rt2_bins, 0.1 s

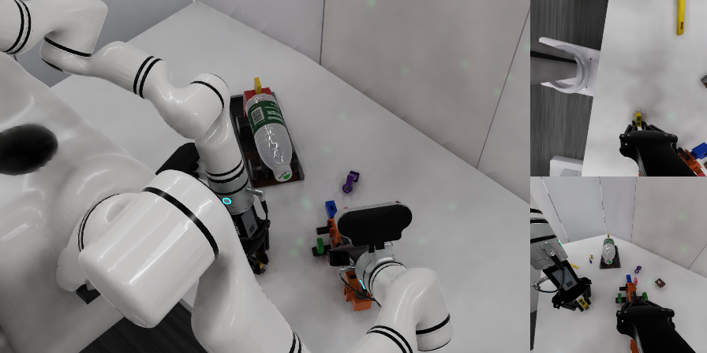R 386 -144 67, 43 64 -64, 82 -57 0, 8. L 281 -47 24, 6 -26 -96, 97 24 0, 11. Camera -194 -531 1012, 47 46 -75, 70 -71 0

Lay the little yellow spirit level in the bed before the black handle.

0 127 129 136 127 127 130 255 128 128 138 128 128 128 255
